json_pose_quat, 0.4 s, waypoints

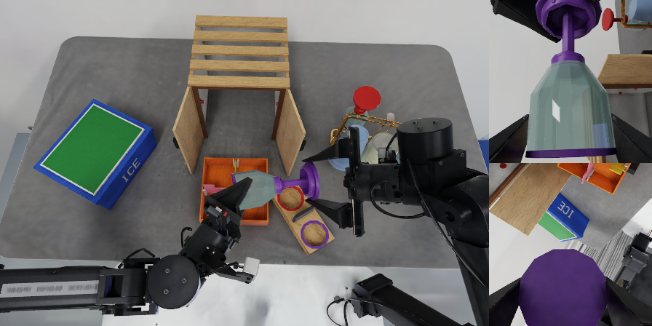R 187 -111 359, 23 77 -59, -87 -10 -48, 66. L 165 0 361, 84 -54 -6, -7 1 -100, 63. Camera 1 1 855, 40 0 -92, 2 -100 1
{"right": {"position": [0.187, -0.111, 0.359], "rotation": [0.429, -0.728, 0.514, 0.145], "gripper": 0.066}, "left": {"position": [0.165, 0.000, 0.361], "rotation": [0.322, -0.358, 0.635, -0.603], "gripper": 0.063}}

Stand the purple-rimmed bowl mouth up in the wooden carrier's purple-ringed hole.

{"right": {"rotation": [0.511, -0.727, 0.455, 0.056], "gripper": 0.040}, "left": {"rotation": [0.303, -0.378, 0.637, -0.599], "gripper": 0.040}}
